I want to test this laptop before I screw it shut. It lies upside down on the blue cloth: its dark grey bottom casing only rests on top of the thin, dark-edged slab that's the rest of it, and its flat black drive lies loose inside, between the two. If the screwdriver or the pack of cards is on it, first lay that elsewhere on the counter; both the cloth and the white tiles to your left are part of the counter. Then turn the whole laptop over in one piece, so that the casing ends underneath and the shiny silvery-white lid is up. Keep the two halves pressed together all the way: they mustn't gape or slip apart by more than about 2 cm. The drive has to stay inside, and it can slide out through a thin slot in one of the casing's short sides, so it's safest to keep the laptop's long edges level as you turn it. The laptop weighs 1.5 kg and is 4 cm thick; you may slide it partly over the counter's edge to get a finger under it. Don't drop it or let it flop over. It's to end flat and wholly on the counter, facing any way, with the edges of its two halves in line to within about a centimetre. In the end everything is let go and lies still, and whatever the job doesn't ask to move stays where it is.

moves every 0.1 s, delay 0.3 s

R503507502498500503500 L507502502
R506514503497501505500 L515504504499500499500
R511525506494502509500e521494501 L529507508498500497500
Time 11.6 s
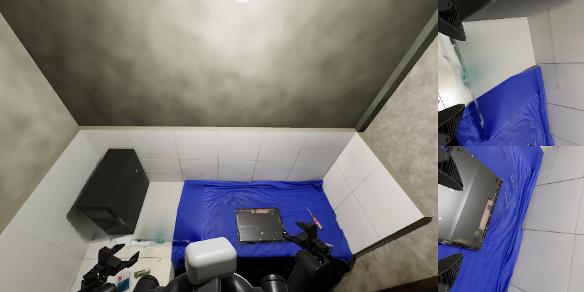C546 R604782358470559576592497538092e569776256 L383785328531559575593499462093e418765219

R515533508492502513500e529491503 L539509511498500496500e503494491
R521548509488502517500 L553511514498501495500e504494489
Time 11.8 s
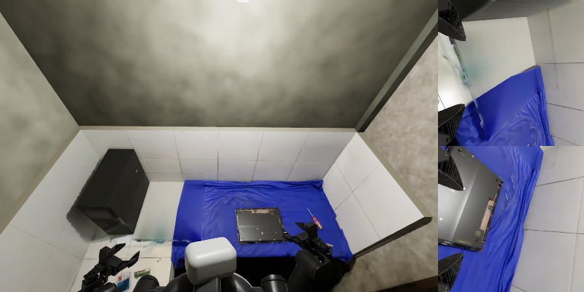C546 R605785358469559574593501538092e571776257 L386785329531559575593499463093e419765218

R524556513486504521500 L560514514496501495500
R522557514485504523500 L566514517497501494500
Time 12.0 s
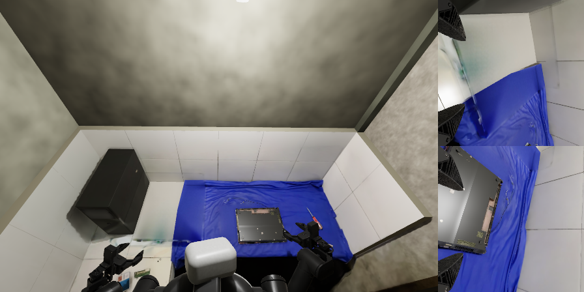C546 R607789360465559573593509537092e574775258 L391786330531559574593497464093e420765218

R518555514485504523500e538474539 L567513518497501493500
R502548510491502515500e521483525 L568512519497501493500e501505507
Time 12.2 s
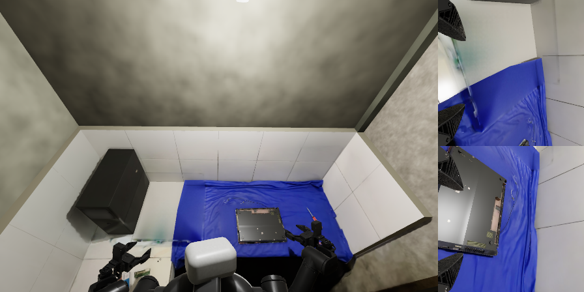C546 R613803362457560567590529532092e581771263 L403790333533560573593492465093e422764216

R489542505495501507500 L568511520498502493500e500506510
R479530502498500504500 L568513517497502494500
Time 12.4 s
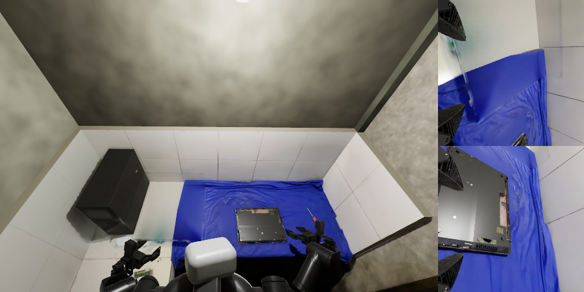C546 R616812364451559564586542527092e586769268 L413793336534561572593489465093e423765217

R481517501 L568513518497501494500
R490506501 L570511519498501493500
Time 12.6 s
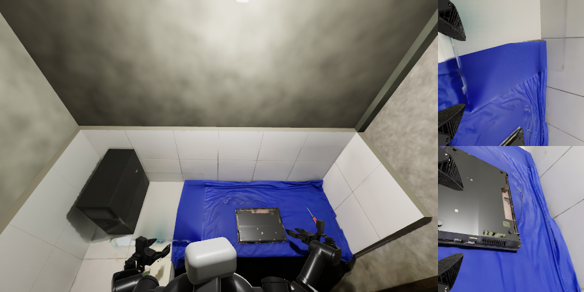C546 R616821366447558561583551524092e590766273 L425795339536561571593484466093e424766219

R496503500 L569511518498501493500e516512521
L568512518497501492500e516511522
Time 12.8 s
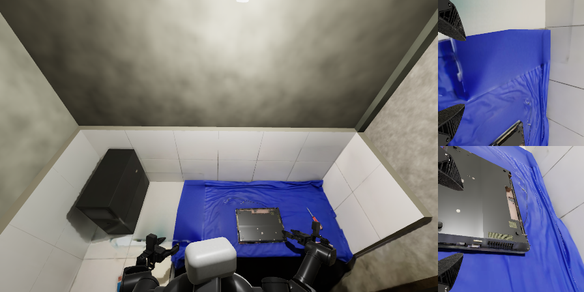C546 R612826366445558561582553523092e588767274 L438799342538562569592480467093e426769222

L566513517497501493500
L567513518497501493500
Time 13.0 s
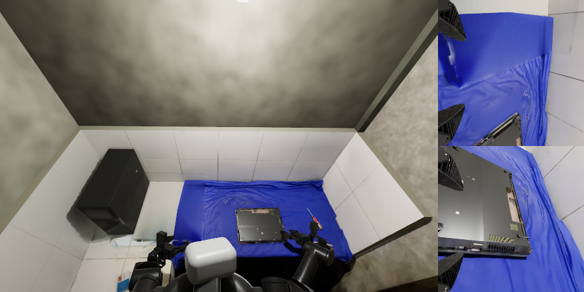C546 R610827366445557561581553524092e587767273 L451801346541561568591476468093e430771226

L568512518497501493500
Re503499495 L564513518497501494500
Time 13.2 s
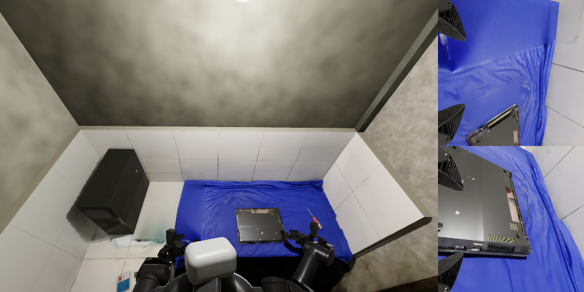C546 R610827366445557561581553524092e587767273 L463804349543561567590471468093e433773230

Re504499495 L564514517497501494500
R501501498 L565514517497501494500
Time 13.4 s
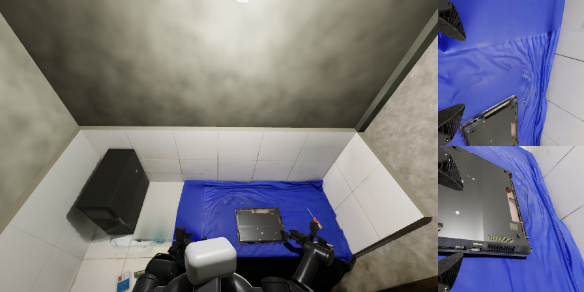C546 R610827366445557561581553524092e587767273 L477807353546560565589466469093e437775235

L565515517496501494500
L565515517496501495500
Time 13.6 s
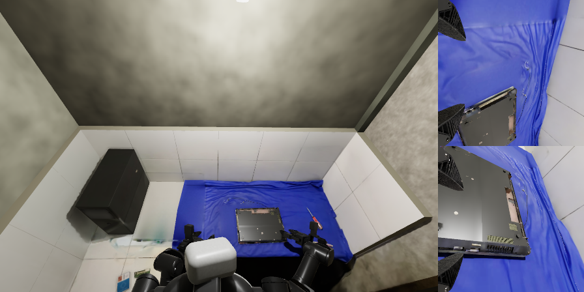C546 R610827367445557561581553524092e587767273 L489810356548560564587461470093e438777240

L564515517497501495500
L564516515497501494500
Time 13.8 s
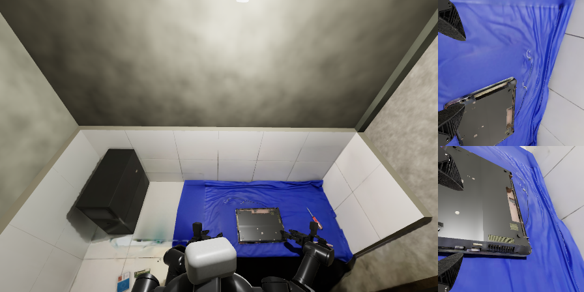C546 R610827367445557561581553524092e588767273 L502813359551559563586457472093e439778246

L562519513497501495500e502499544
L552521508
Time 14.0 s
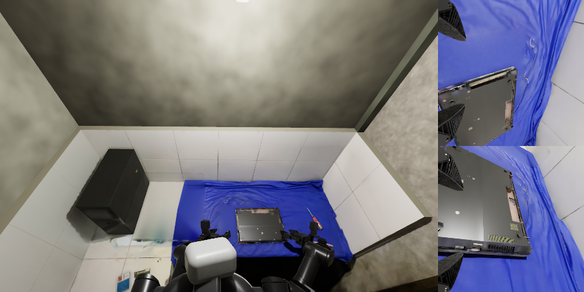C546 R610827366445558561581553524092e588767273 L518816364553558561583452473093e440779255

L542524503
L530519500
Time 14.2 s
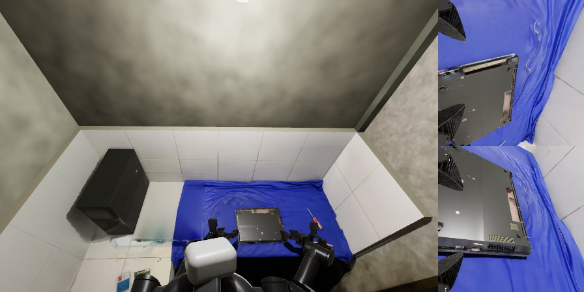C546 R610827366445558561581553523092e588767273 L527818366555557560582448475093e441779261

L521514498
L510507499
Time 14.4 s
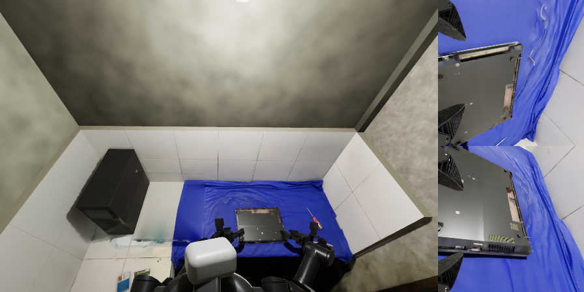C546 R610827366445558561581553523092e588767272 L537823368556557560581447475093e442778268

L505502499e498499507
Le497499505
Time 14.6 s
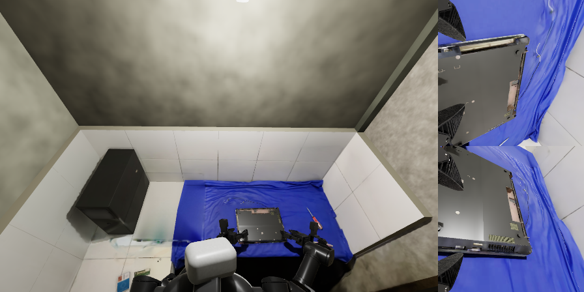C546 R610827366445558561581553523092e588767272 L542826368556558559581447474093e443778272

hold
hold
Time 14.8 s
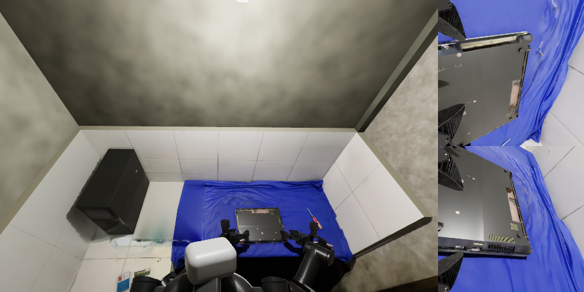C546 R610827366445558561581553523092e588767272 L544827367557558559581447474093e443777274

hold
hold
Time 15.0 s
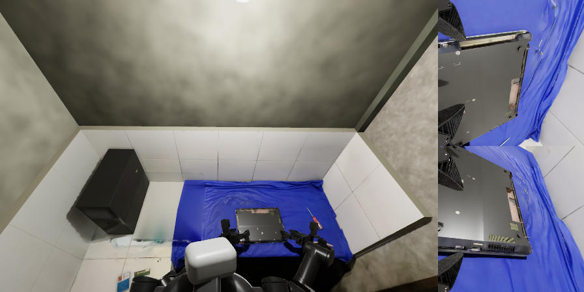C546 R610827366445558561581553523092e588767272 L544827367557558559581447474093e443777274

R496504503500501499500 L501506504
R492509507500502499500 L503511508
R492516513500504500500 L503516514
R496520520501505501500 L502518517
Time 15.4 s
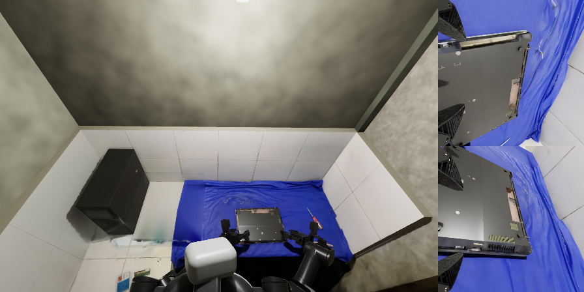C546 R610827367446558561582553523092e587767273 L544828368556558559581447474093e443777275

R497518519501505501500 L500517515
R497515516500504501500 L501515511
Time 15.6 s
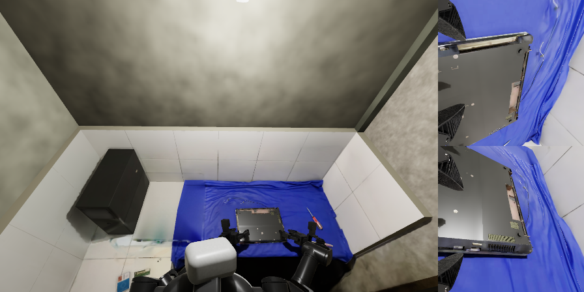C546 R609830368447558562583552521092e586768273 L544830370556558559581447474093e444777277

R498511511 L502512506
R498509507 L501511503
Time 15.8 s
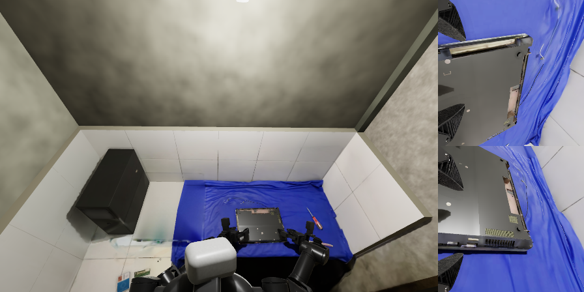C546 R609835373450558564584552518092e585768277 L544835374556558559581447474093e444775282

R499509503 L502509500
R500509501 L501509499e497497510
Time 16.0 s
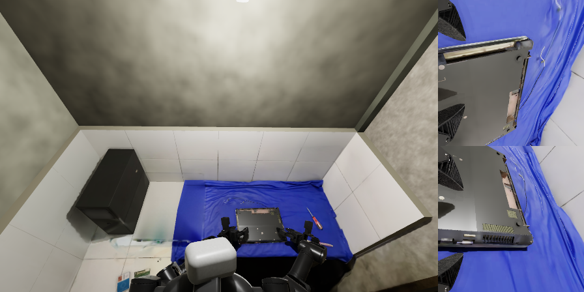C546 R609837374451558565584552516092e584767279 L544837375556558559581447474093e445775284

R499508499 L500509497e497497507
R498508497 L498509496
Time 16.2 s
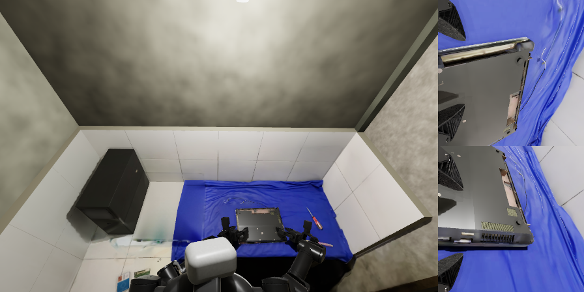C546 R609839376451558565584552517092e585767280 L545838376556557560581447474093e445774286

R497508496 L497509495
R497508496 L497509495
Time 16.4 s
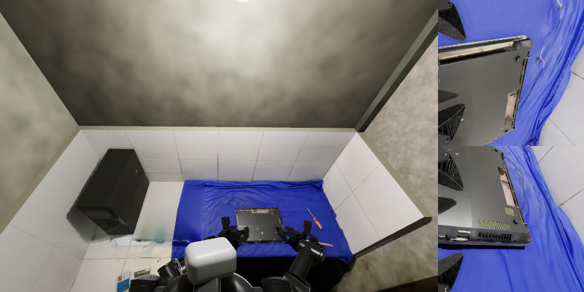C546 R609839377451557566584552518093e585766281 L546838377557556560580446474093e445773287

R497508496 L497509495
R497508496 L497509495
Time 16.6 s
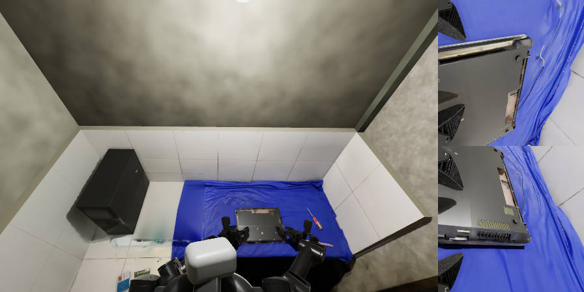C546 R609839377451557566584552518093e585766281 L546838377557556560580446474093e444773288

R497508496 L497509495
R497508496 L497509495
R495503495 L498504493
R493499495 L500499491498499501500
R491499496 L504499489
R491500498 L509499489e498499503
R491501499 L512497491e498497507
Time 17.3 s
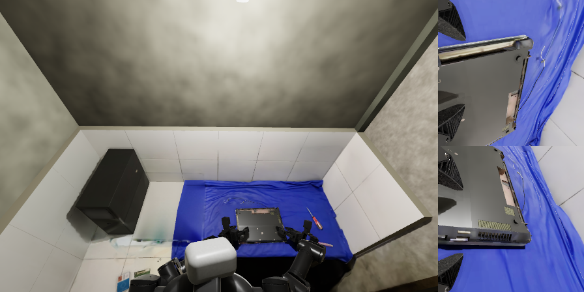C546 R609839376451557566584552517093e585767281 L545838376556557560581447474093e444773287

R491501499500500501500 L512496493501503500500
R491501500501499502500 L513493495501503498500
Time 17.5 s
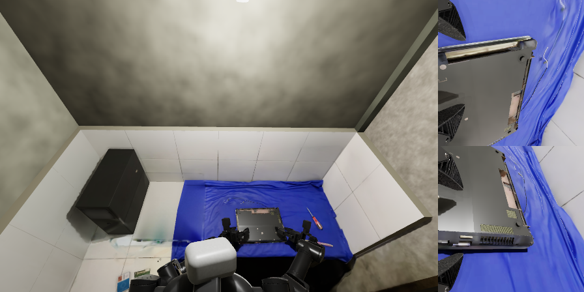C546 R606838376451558565584552517093e583768279 L547838374556558560581446476093e444773287

R488500500501498503500 L517489494501503496500
R485499500501498504500 L521485494501503495500
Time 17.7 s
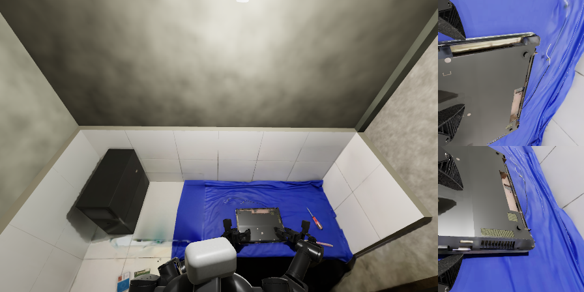C546 R605838376451558565584552516093e582768279 L547838373555558560581447476093e443773288

R483497501501498505500 L525481493501504495500e503496508
R480495499501498505500 L521480491501504495500e497497508
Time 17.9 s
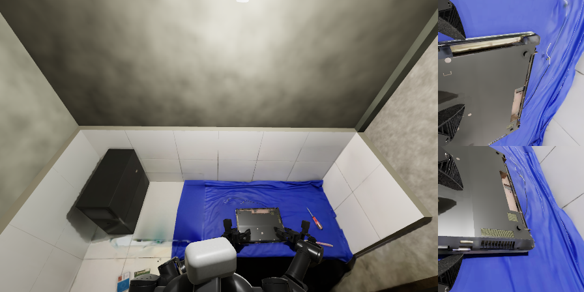C546 R605838376451558566584552517093e582769279 L547838373555558560582448475093e443773288

R477494497501497505500 L517480489502504495500
R473495493502496505500 L513480485502504495500
